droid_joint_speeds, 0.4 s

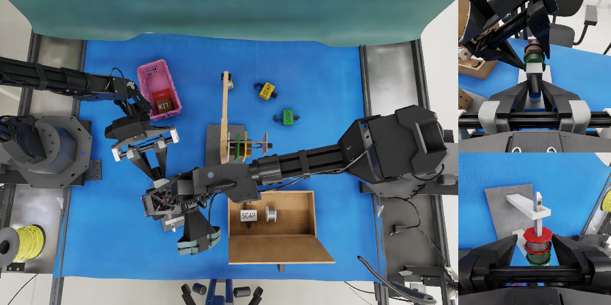R joints 11 33 -18 9 43 -103, -133 125 107, -18 46 -87, -28 82 50, 54. L joints 26 8 48 -73 72 145, -63 155 113, -88 -31 -36, -33 94 -1, 18. Camera -132 -15 771, 19 0 -98, 2 -100 1

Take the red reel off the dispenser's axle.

[0.00, 0.02, -0.07, -0.01, 0.06, 0.01, 0.16, 0.00, 0.00, 0.00, 0.00, 0.00, 0.00, 0.78]
